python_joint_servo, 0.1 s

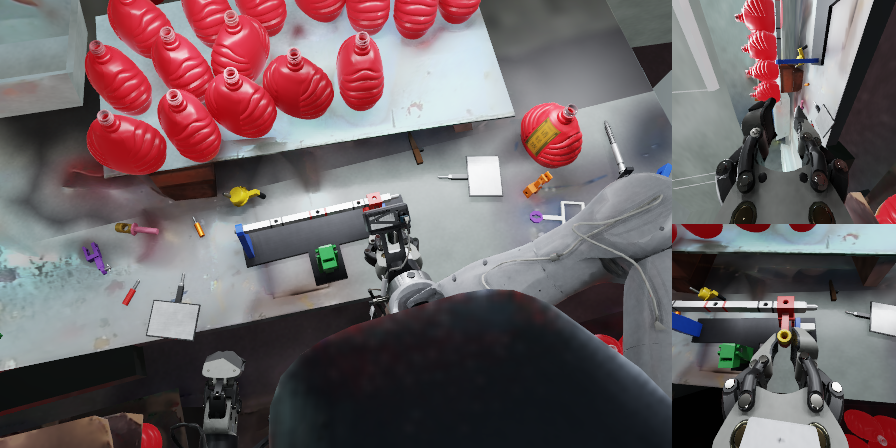R joints 1 -62 -45 -113 75 48 -73, 433 -122 126, 86 1 -51, 0 -100 -2, 17. L joints 65 -28 10 -120 160 33 -68, 272 186 151, 95 -26 -17, -17 2 -98, 23. Camera 163 35 1042, 31 -8 -95, -26 -97 0
right.servo_j([0.009, -1.082, -0.789, -1.978, 1.305, 0.846, -1.278])
right.gripper.move(0.017)
left.servo_j([1.131, -0.485, 0.176, -2.087, 2.794, 0.577, -1.195])
left.gripper.move(0.023)

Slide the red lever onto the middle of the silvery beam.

right.servo_j([0.039, -1.133, -0.815, -1.971, 1.351, 0.822, -1.307])
right.gripper.move(0.000)
left.gripper.move(0.024)
